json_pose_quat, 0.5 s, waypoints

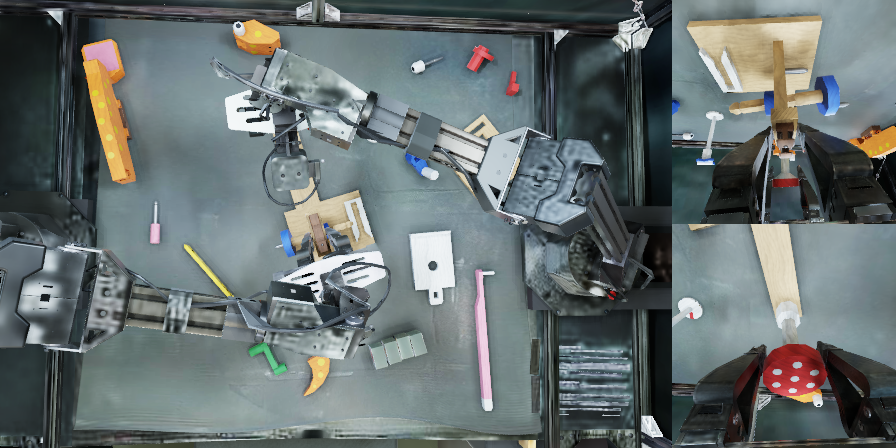R 203 47 125, 1 1 -100, -13 99 1, 48. L 28 -8 114, 49 13 -86, -30 95 -2, 22. Camera 10 10 846, 5 -6 -100, 1 -100 6
{"right": {"position": [0.203, 0.047, 0.125], "rotation": [0.006, -0.063, 0.998, 0.007], "gripper": 0.048}, "left": {"position": [0.028, -0.008, 0.114], "rotation": [0.259, -0.148, 0.954, 0.030], "gripper": 0.022}}

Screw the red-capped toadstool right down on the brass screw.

{"right": {"position": [0.199, 0.047, 0.119], "rotation": [0.004, 0.309, 0.951, 0.007], "gripper": 0.044}, "left": {"position": [0.030, -0.006, 0.108], "rotation": [0.255, -0.154, 0.954, 0.039], "gripper": 0.000}}
